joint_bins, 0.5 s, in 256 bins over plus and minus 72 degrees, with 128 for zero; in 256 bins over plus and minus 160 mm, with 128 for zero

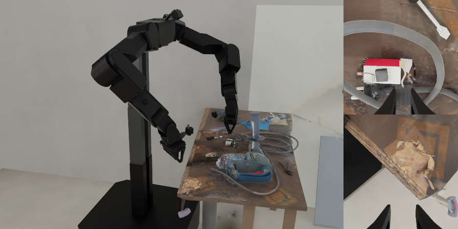R joints -12 80 64 -99 -47 16 19, 340 -405 131, 22 27 -94, 77 -64 0, 27. L joints 63 -20 -115 82 -46 -54 17, 483 114 65, -1 0 -100, -2 100 0, 15. Torso joints 17. Base. Camera 693 -1631 792, -28 90 -34, 95 30 0

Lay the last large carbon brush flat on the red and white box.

128 128 128 128 128 128 128 74 123 129 129 122 125 130 129 25 128 128 128 128
